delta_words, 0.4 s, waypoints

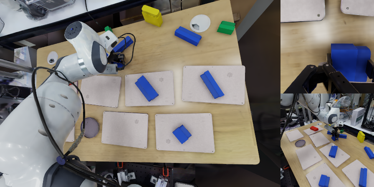R -323 681 252, 0 100 0, -100 0 6, 55. Camera 700, -28 95 11, 96 28 0

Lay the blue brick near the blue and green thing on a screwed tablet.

R up 31 near 15 tipaway 0 close 40
